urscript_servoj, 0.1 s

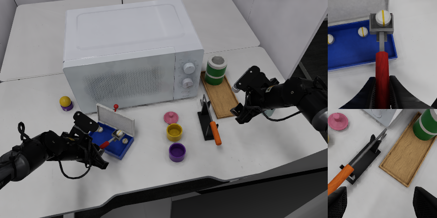R joints -5 58 -41 17 43 -51, 267 -283 202, 55 17 -82, 55 -81 20, 72. L joints -22 76 -31 -34 27 55, 240 161 115, 34 -38 -86, -73 -68 1, 14. Camera -142 37 796, 58 -12 -80, -19 -98 0
servoj([-0.0910, 1.0134, -0.7168, 0.2950, 0.7554, -0.8912]) # right
rq_move(72) # right
servoj([-0.3856, 1.3270, -0.5431, -0.5862, 0.4626, 0.9605]) # left
rq_move(220) # left

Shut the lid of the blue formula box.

rq_move(70) # right
servoj([-0.5304, 1.3387, -0.5724, -0.5847, 0.4431, 0.9201]) # left
rq_move(255) # left
